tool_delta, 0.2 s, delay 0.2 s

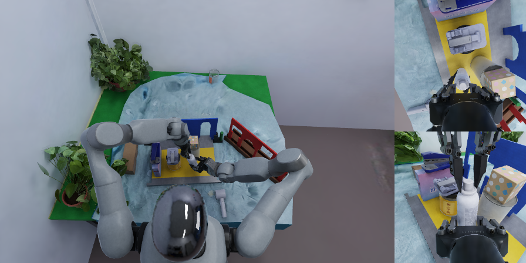R -23 1274 621, -60 61 52, 55 -15 82, 44. L -37 1184 614, 20 98 4, 15 -7 99, 32. Camera 1397, 1 84 55, 100 -1 0

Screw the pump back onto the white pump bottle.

R493500501500498500456 L498500499500500500523
